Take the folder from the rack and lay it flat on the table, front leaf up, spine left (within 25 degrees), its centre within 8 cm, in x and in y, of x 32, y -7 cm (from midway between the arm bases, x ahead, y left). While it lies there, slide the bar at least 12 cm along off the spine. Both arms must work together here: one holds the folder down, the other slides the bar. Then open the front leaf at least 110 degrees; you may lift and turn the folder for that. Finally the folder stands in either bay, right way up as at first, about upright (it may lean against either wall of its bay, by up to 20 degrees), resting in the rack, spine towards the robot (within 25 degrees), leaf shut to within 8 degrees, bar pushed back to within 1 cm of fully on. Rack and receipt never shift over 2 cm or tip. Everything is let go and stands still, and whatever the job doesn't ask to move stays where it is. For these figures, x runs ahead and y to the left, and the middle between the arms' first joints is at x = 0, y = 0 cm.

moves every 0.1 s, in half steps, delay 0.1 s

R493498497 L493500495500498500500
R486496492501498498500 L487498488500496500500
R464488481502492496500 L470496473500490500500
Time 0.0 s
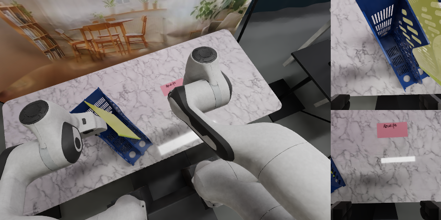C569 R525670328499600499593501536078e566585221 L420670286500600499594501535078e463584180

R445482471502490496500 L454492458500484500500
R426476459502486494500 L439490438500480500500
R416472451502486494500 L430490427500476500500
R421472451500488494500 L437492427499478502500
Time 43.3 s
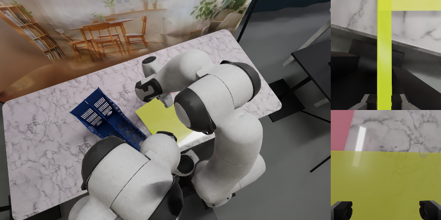C569 R495729350519593468555462425076e530595297 L517745261499600500579500561014e482594248

R591368509485522516500 L491438527
R599360510484524517500 L482412551496498498490
R603356512484526519500 L471396570496498498490
R604360510485524520500 L461392592494498500490
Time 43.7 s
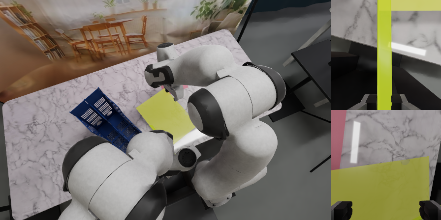C569 R507715354511591461549461422076e538589291 L519740266500600499579501561014e474590248

R604364510485524520500 L452394608493500501490
R607374507486522518500 L450398613497504501490
R610382506486520518500 L456400614501506498490
R600398499488518519500 L469408593509508495490
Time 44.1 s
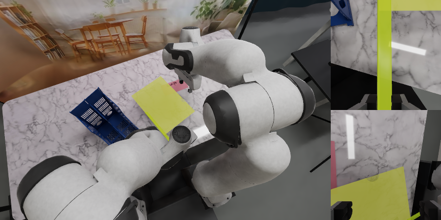C569 R525699358500589455542459419076e546585284 L513725282501600495578503562014e462583238

R588410497491514518500 L476414575514510493490
R576420494491512516500 L478420560516512492490
R547436491492508514500 L485440537513508494490
R546436493492508514500 L479438535517510494490
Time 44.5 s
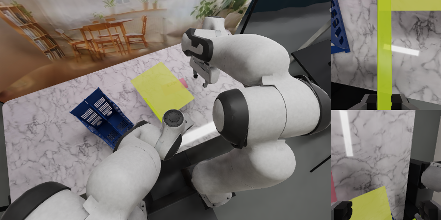C569 R542689360492587452537458417076e551583281 L509712296505600499581497558014e462580227

R551432492492510514500 L475432540521510491490
R562426495492512514500 L470422546524512488490
R550434494495510513500 L475436535521510491490
R553432496494510515500 L478432534523510490490
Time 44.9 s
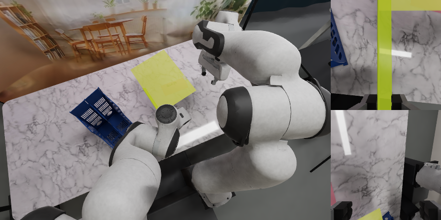C569 R553683361487585450534456417076e554583281 L506702303510599508585488552014e464579217

R556430495494510515500 L478430532524512488490
R562426495491510516500 L473422539528514485490
R547436495494508515500 L477438530524510488490
R550438499494508515500 L478434532527510487490e496500451
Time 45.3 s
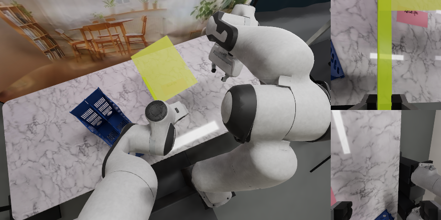C569 R563677361482584449531455416076e556583281 L502693309516597517587478544014e464579210

R553438502492508514500 L479432537528512485490e493502454
R561436503492510514500 L474422543530514484490
R546446504492508514500 L478438534524510488490
R542450504495508513500 L479434537527510487490
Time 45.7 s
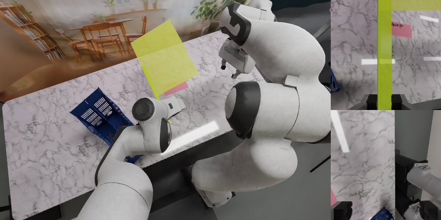C569 R573671362478582448528454416076e559583282 L499683315524594526588468535014e463579205

R533452505495506513500 L481432537528512485490
R535450505494506515500 L478422545530514484490
R523456503495504513500 L481438536524510488490
R516460502495504513500 L481436537525508486490
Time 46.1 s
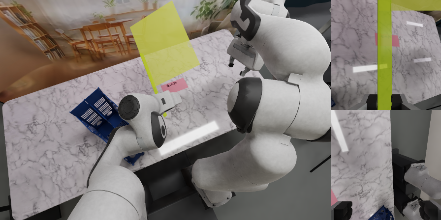C569 R580667362474581447527453416076e560584284 L495674321531588535588459524014e460578202

R510464502495504511500 L482432540526510485490
R506466500495502511500 L477424547528512483490
R503468499497502512500 L481440537522510487490
R499470497497502512500 L479436535523510486490
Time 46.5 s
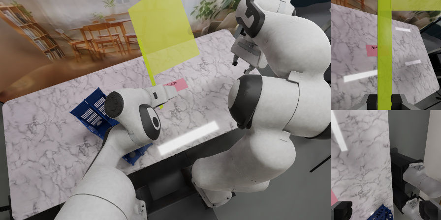C569 R583666363473580447526452416076e561585286 L492664327539581543586452513014e458578200

R495470496498502510500 L480432533526512483490
R491472494498500510500 L481428531527514481490
R491472496498500510500 L474418526531516476490
R489472495498500510500 L472412521535518471490
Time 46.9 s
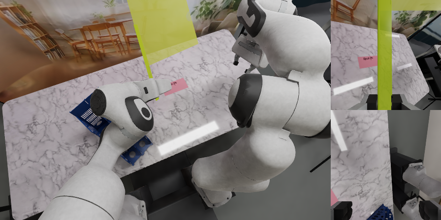C569 R584665363472580446526452416076e561585286 L488655332547572550583445501014e455578200

R493476497501502509500 L478434511527512476490
R497482497 L477438497529512475490
R500490496 L477438487533512472490
R500496496 L474430479540514466490
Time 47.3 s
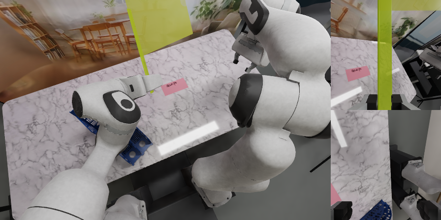C569 R583663363469578446527453416076e562585286 L484645335557560556577438488014e451578198

R497498497 L467426474543514463490
R497500497 L464426466543514463490
R497500497 L464430462541514463490
R497500497 L465434460541514463490
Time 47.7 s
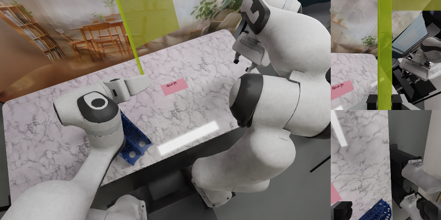C569 R583662363468578446527453416076e562585286 L480632333571535561563430466014e446580192

R497500497 L465434458541516463490
R497500497 L466436460541514463490
R497500497 L466436460542514461490
R497500497 L467438463542514461490
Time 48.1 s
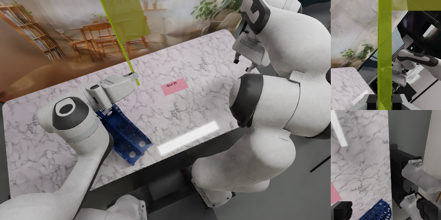C569 R583662363468578446527453416076e562585286 L474621329581508558547430446014e442581187

R497502497 L467438465542514461490
R497502497 L466438467542514461490
R497502497 L467438469540514460490
L466440471539514462490
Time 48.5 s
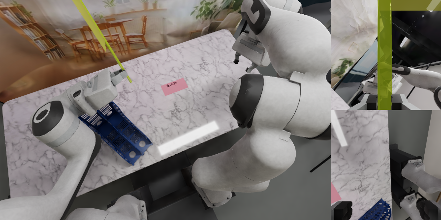C569 R583662363468578446527453416076e562585286 L469609324585481550529438427014e438582185

L467442474539514462490
L470450479534512464490
L471458486527512466490
L480476490512510470490
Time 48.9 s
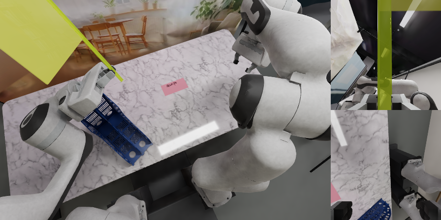C569 R582662362468578446528453416076e562585285 L464600319583459538514450415014e435583186

R501502503 L489492491499508476490
R501502503 L501516487479506483490
R501502503 L509536482462506487490
R503502503 L514546476453506489490
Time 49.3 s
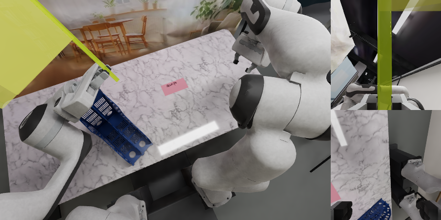C569 R582662362468578446528453416076e562585285 L462596316580449532504452413014e434583187

L518548473451504493490
L516542472457502495490
L512534475465502497490
L509532478469502496490
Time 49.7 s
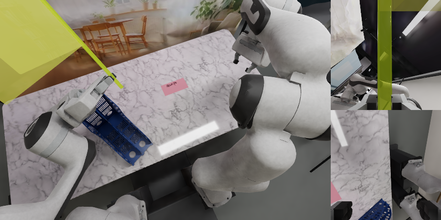C569 R583662363468578447527454416076e562585285 L464601314580454539501436423014e434585181

L508532480473502498490
L509532482472502500490
L509532482474502500490
L509532484474502500490
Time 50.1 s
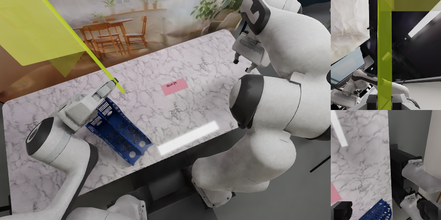C569 R583662363468578447527454416076e562585285 L465604312580457542499429430014e434586177

L507530483476500501490
L505526487480500501490
L505522489485500500490
L504520491488500502490
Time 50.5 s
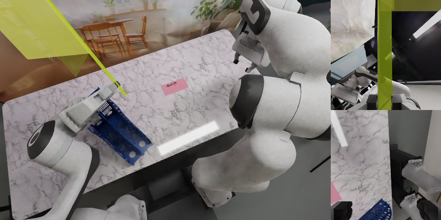C569 R583662363468578447527454416076e562585285 L466605311580460545499425434014e435587175

L503518493488500502490
L503518493489500500490
L502518494489500500490
L500516494493500501490
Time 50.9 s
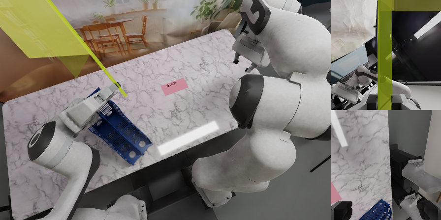C569 R583662363468578447527454416076e562585285 L466606311580461545499423436014e435588174

L500510494
L500504496e491506494
hold
hold
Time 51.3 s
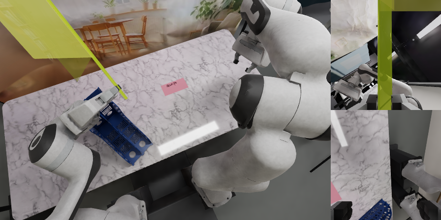C569 R583662363468578447527454416076e562585285 L466608310580463547500421438014e435589172

hold
hold
hold
hold
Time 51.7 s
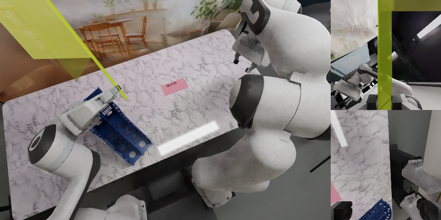C569 R583662363468578447527453416076e562585285 L466608309580463547500421438014e435589172

hold
L497498503
L497498503
hold
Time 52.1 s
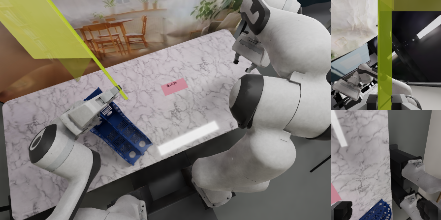C569 R583662363468578446527453416076e562585285 L466608309580463547499421438014e434589172

hold
hold
hold
hold
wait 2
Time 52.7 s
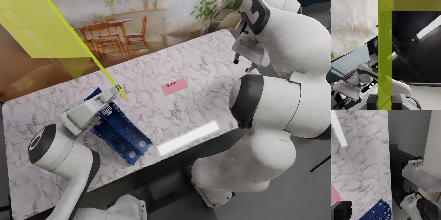C569 R583662363468578446527453416076e562585285 L466607309580463547499421438014e434589172

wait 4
R503498503499502502500e501504507
R518490509495512507500e508512523
R537480521491528516500e517524544
R558466532487544527500e528540570
R576452546486554535500e537558590
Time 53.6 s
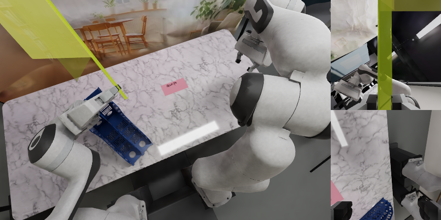C569 R586661363463577448523453415076e563586288 L466607310580463547500422438014e434589172

R587440557485554537500e543574608
R587430568486550533500e544588615
R575426571489540528500e543598617
R558426571489526521500e541604612
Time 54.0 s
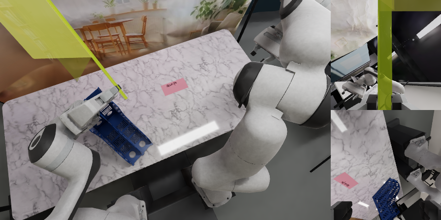C569 R597653368439567458508452413076e568592297 L466608310580463547500422438014e434589172

R535432564490512515500e537606601
R515444554488500508500e531600588
R500458543488492504500e525588571
R492474531489490500500e518568552
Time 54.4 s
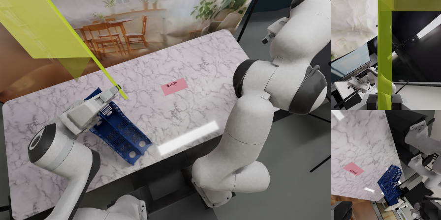C569 R605642376426558465502450414076e573604309 L466608310580463547500422438014e434589172

R492484520493492497500e512546535
R495490511496494498500
R496488505
R497484501
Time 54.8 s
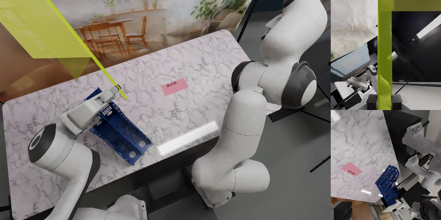C569 R604641379428557461504447415076e575611315 L466608310580463547500422438014e434589172

R496482500
R497486501
R497492501
hold
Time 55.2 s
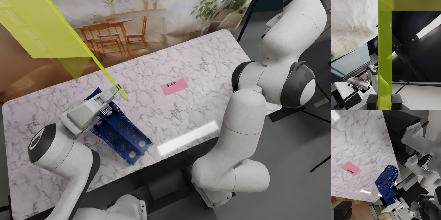C569 R604639379428557460505447415076e575612315 L466608310580463547500422438014e434589172

hold
hold
hold
hold
